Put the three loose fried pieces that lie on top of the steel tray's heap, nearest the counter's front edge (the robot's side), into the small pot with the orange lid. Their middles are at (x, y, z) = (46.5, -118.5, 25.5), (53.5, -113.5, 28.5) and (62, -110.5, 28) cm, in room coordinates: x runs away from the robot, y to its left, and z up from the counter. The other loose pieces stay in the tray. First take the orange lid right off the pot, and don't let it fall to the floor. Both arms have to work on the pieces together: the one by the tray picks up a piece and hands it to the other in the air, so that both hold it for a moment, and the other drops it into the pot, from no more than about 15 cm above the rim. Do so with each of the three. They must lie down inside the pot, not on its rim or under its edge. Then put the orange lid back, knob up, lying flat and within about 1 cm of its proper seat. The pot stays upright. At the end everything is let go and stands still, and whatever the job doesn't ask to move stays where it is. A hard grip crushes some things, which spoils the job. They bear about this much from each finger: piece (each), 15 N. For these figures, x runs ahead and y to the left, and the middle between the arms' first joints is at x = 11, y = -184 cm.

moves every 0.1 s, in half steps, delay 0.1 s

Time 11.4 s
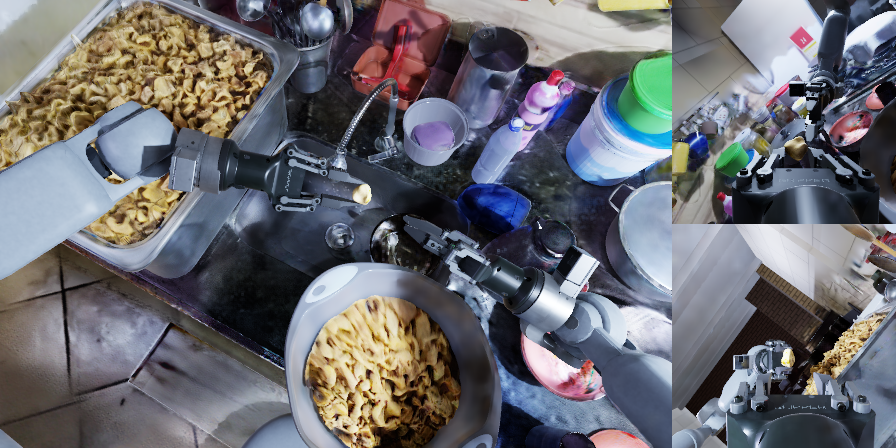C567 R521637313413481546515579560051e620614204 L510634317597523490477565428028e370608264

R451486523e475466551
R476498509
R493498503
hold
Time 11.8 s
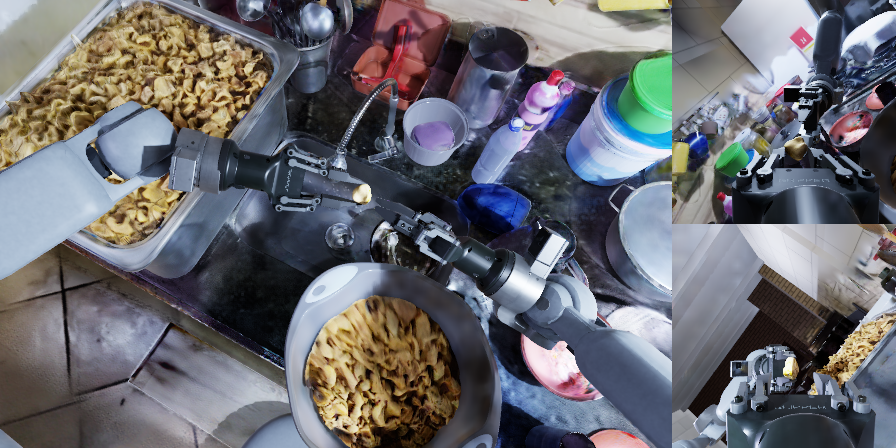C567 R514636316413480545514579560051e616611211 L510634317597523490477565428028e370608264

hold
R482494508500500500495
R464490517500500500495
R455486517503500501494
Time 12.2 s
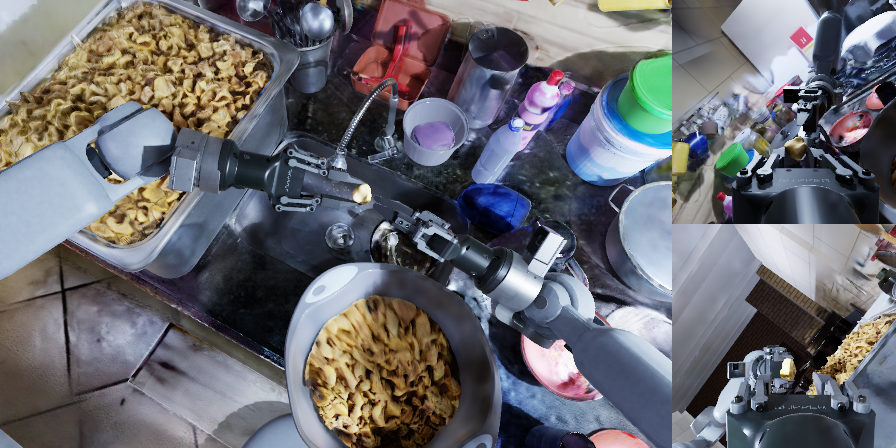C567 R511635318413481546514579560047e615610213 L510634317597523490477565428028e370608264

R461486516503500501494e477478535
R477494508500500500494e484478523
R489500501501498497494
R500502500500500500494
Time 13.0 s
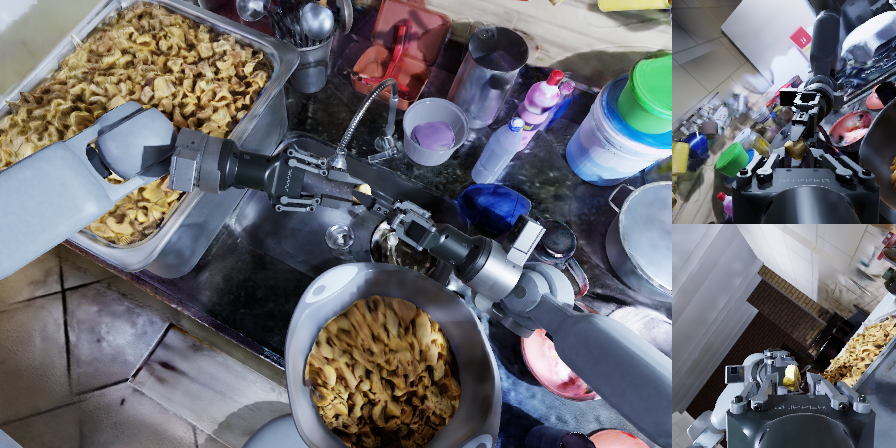C567 R506633320414480546514578561032e612608217 L510634317597523490477565428028e370608264

R499500498500500500494
R500502500500500500494
R499500498500500500494
R500500500500500500494
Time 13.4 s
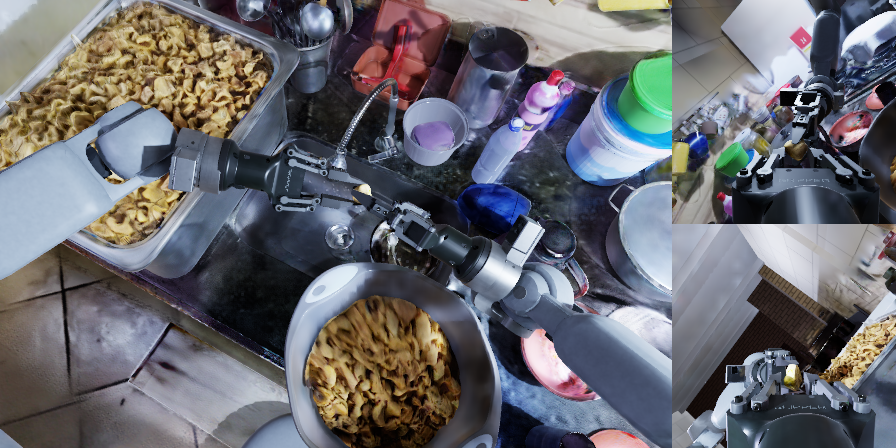C567 R506633320414480546514578561025e612608217 L510634317597523490477565428028e370608264

R500500500500500500494
R500500500500500500494
R500500500500500500494
R500500500500500500494
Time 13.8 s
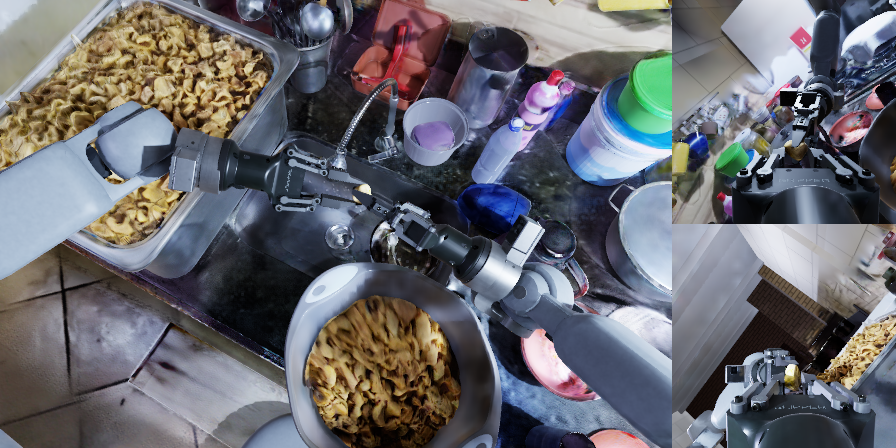C567 R506634320414480546514578561020e612608217 L510634317597523490477565428028e370608264

R500500500500500500495
R500500500500500500495
R500500500500500500507
L500500500500500500522
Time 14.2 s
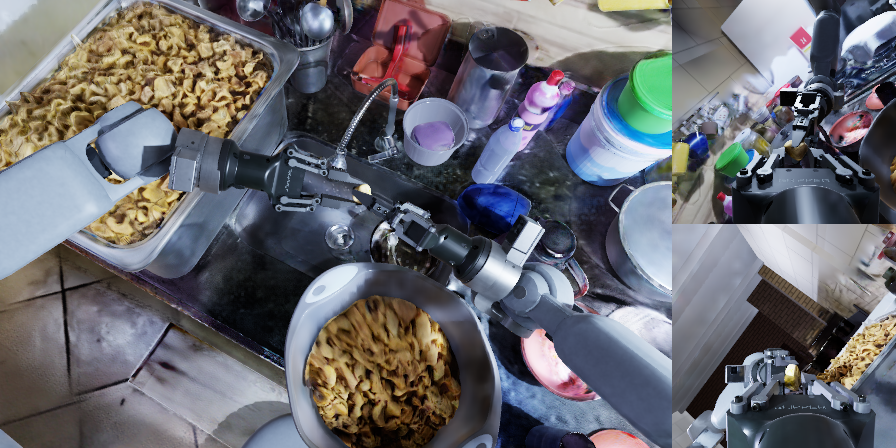C567 R506634320414480546514578561020e612608217 L510634317597523490477565428028e370608264

L500500500500500500522
L500500500500500500516
hold
hold
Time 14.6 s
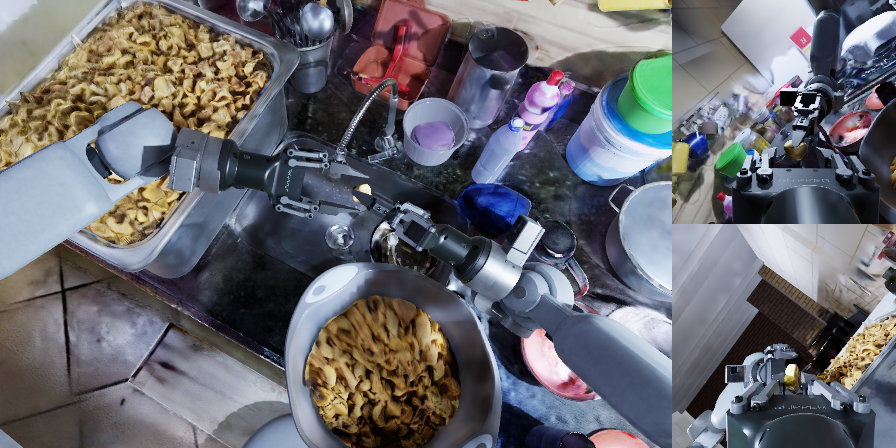C567 R506634320414480546514578561020e612608217 L510634317597523490477565428049e370609264

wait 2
R517504490 L483496501501500502500
R537510481 L467492504
R567520469500502496500 L440484513500496504500
R584524459500502491500e533472447 L423482514497492508500
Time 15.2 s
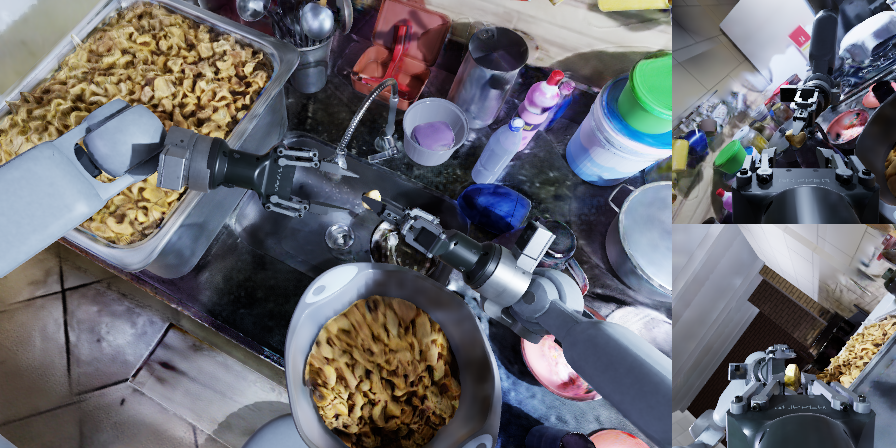C567 R513636316413481546515578561020e615606211 L503634318596525490476564427049e368610259

R607530455501504473500e538446425 L403484528492480510500
R616534451504506456500 L393490532487474510500
R627528454507508453500 L390496533485470509500
R621532453506504451500 L390500538482468508500
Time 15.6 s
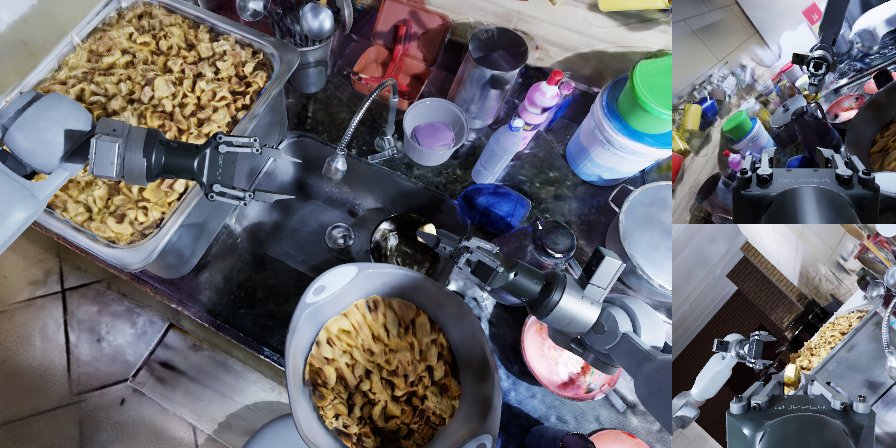C567 R536643305412503548536570562020e622597196 L481633324594533504485555418049e362613246

R622536454504502452500 L389504541482468508500
R624534458504502452500 L389506545484468508500
R625534460504498452500e508472432 L389508545483466506500
R625532460504496452500e505480440 L389510545481466507500e494520463
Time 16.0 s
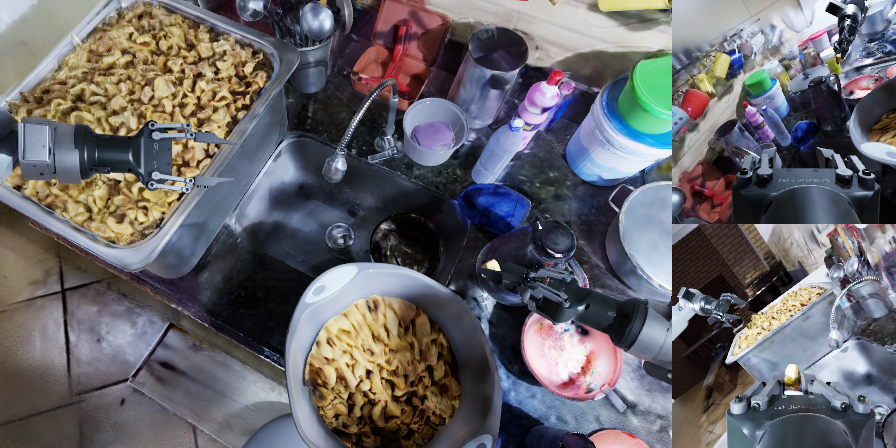C567 R560653295418533546557551564020e624588181 L458635333589540522503542409049e359617235

R626530463503496454500 L388512543481466507500e497518470
R625530460502494453500 L389506545482466504500
R626534459500492453500 L385508547481464502500
R625534460499490454500 L385510547481464502500
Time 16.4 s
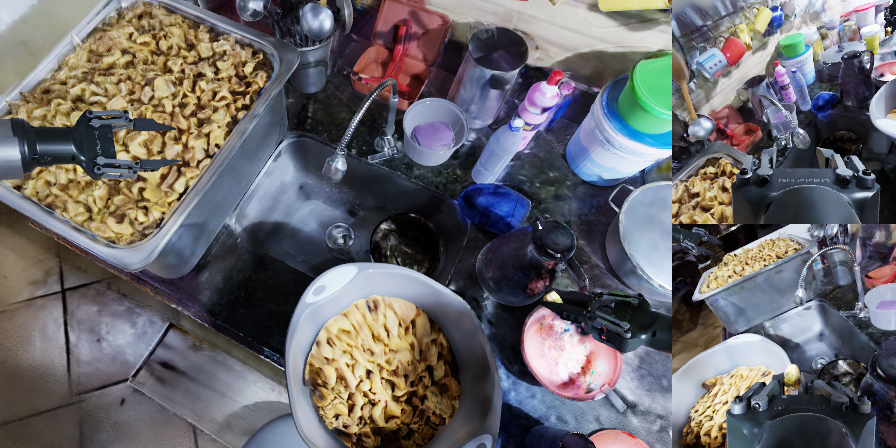C567 R585661285431559542567528569020e624583173 L435638342580548537525529408049e358619229

R619550462497488455500 L384512545481464502500
R611560464497486455500e498494501 L386512544481464502500
R591584469494484459500e501506513 L386514544480464500500
R575596476495486465500 L386514544482462499500
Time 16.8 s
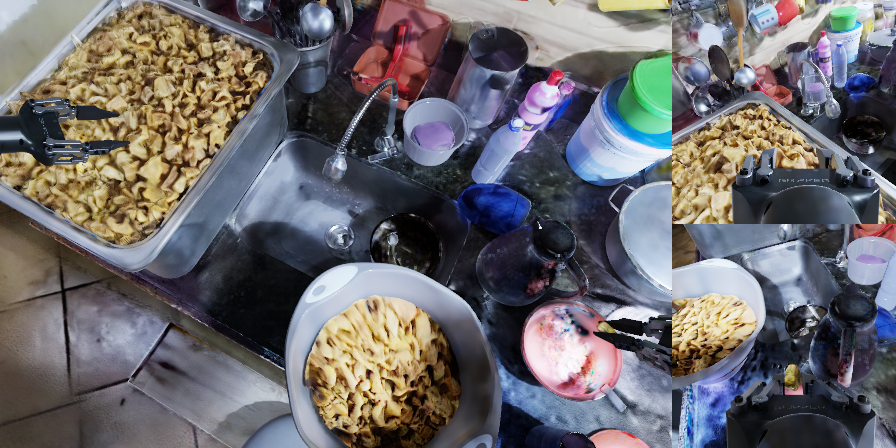C567 R608675277451580534565508576020e624582174 L412641351568555549549516414049e358618228

R549618482495492480500 L389520547482462499500
R529626487497496495500 L395524549481464498500
R515622489 L415532546484468499500
R506608495 L431538541488472497500
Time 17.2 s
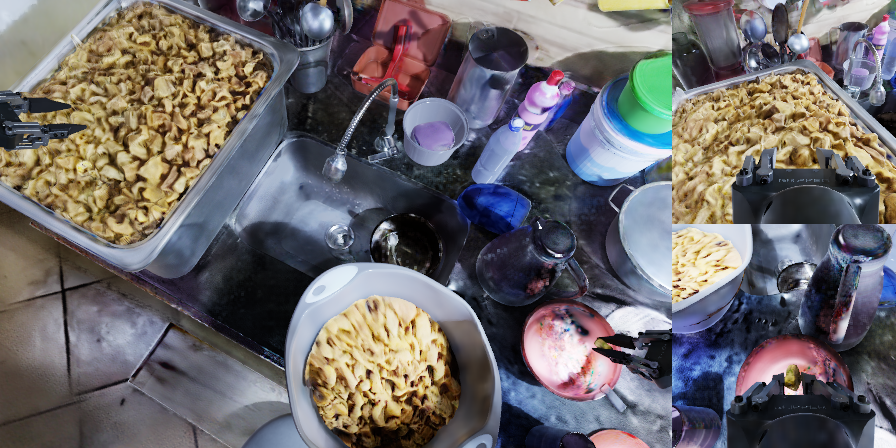C567 R615699275457585530562504578020e625588180 L391646361554561558570505429049e358616231

R502576499 L461536529490482498500
R500552500 L476530520493488499500e500482509
R500522504 L494512511e499482503
R499506503e503510497 L497504503
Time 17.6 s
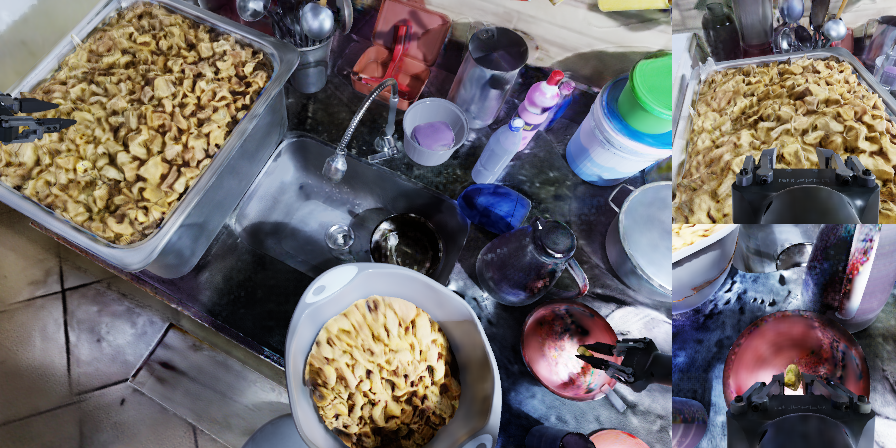C567 R615711274457585529562505578020e625594184 L385652365549564559577500436049e358614233

R500498504e502506495 L502496504
L503498503
L503498501
hold
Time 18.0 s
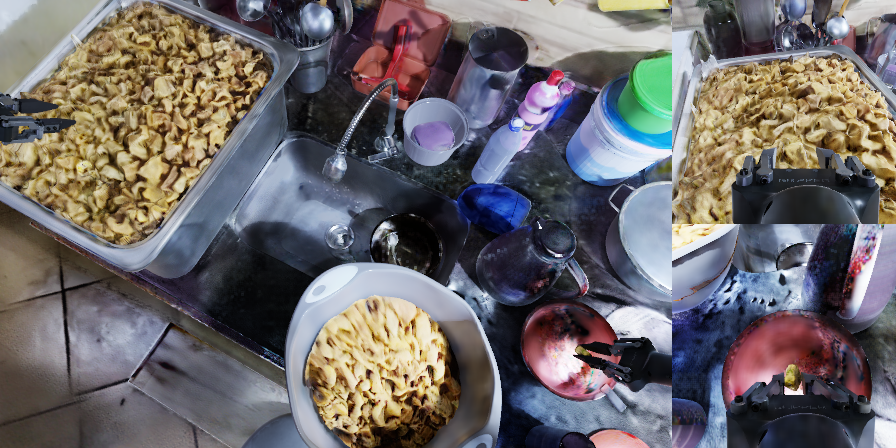C567 R615711274457585530562504578020e626595184 L385652365549564559577501436049e358613233

hold
R501500502500502500531 L509518505
R500500500500502500531 L517536508
R498498501500500500522 L517544508500500500495
R498498501500500500506 L514540507500500500495
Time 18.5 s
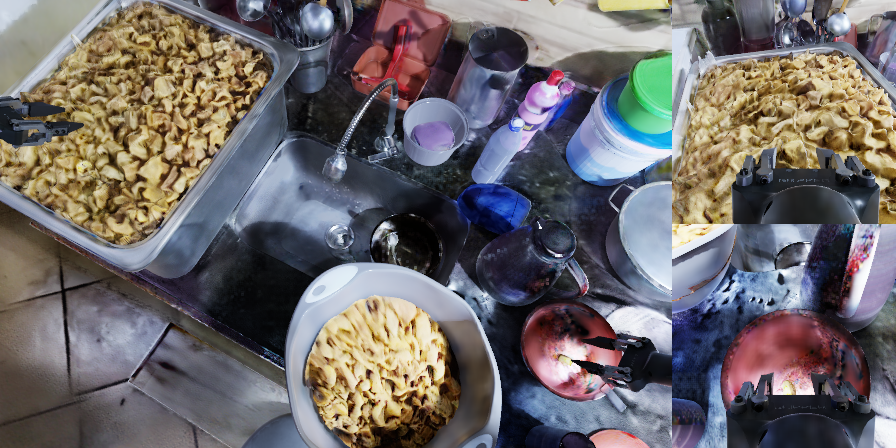C567 R615711274457585530562504578049e626595184 L386657367549563560577501436049e358614234

L508524503500500500494
L504506500500502500494
L500498500500500500494
L498498501500500500494
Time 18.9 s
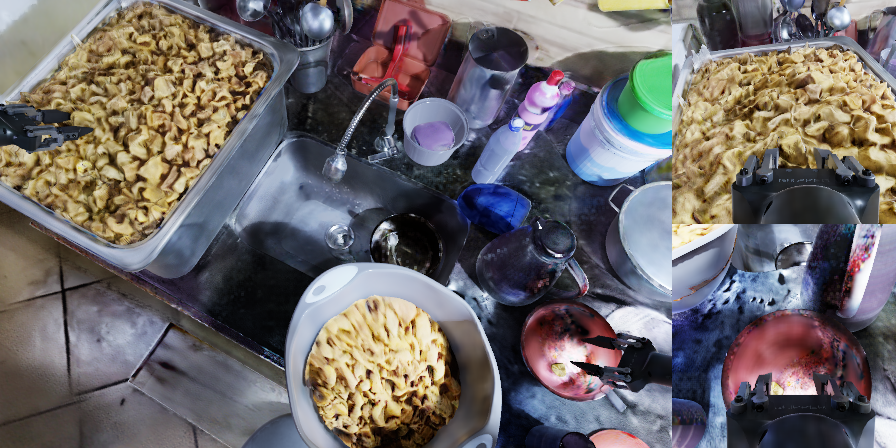C567 R615711274457585530562504578049e626595184 L388660367549564559577501436041e358614234

L498500501500500500494
L500500500500500500494
L500500500500500500494
L500498500500500500494
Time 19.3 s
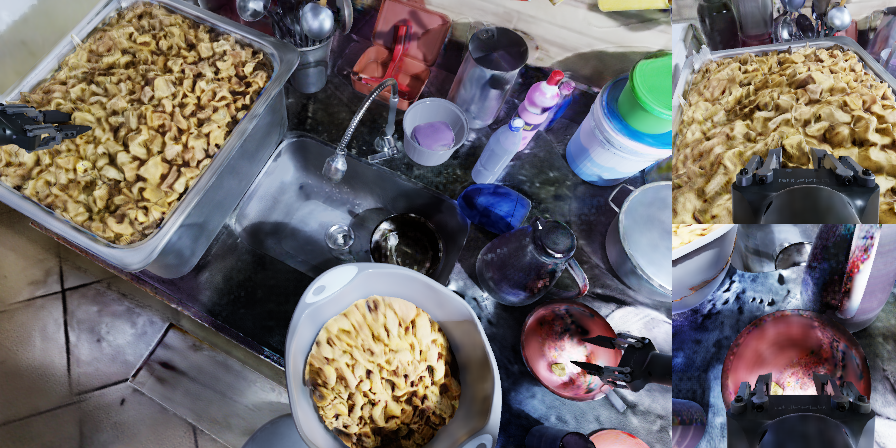C567 R615711274457585530563504578049e626595183 L387660367549564559577501436034e358614234

L500500500500500500494
L500500500500500500494
L500500500500500500495
L500500500500500500495
